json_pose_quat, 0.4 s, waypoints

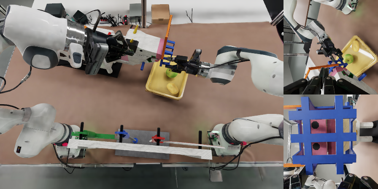R 371 -125 339, 25 97 0, 0 0 -100, 64. L 260 63 584, 19 -77 -61, -31 54 -78, 0. Camera -85 10 1040, 35 2 -94, 0 -100 -2
{"right": {"position": [0.371, -0.125, 0.339], "rotation": [0.702, -0.701, 0.087, -0.089], "gripper": 0.064}, "left": {"position": [0.260, 0.063, 0.584], "rotation": [0.014, -0.183, 0.878, -0.442], "gripper": 0.000}}

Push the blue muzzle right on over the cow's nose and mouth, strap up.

{"right": {"position": [0.376, -0.100, 0.339], "rotation": [0.703, -0.700, 0.087, -0.089], "gripper": 0.024}, "left": {"position": [0.260, 0.063, 0.583], "rotation": [0.011, -0.181, 0.879, -0.440]}}
